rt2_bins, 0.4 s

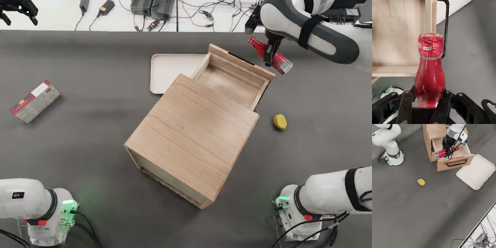R 490 156 376, -14 -18 -97, 84 -55 -2, 47. Camera -44 515 1044, 39 -4 -92, -4 -100 2

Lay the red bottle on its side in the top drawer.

0 113 172 121 104 141 125 232
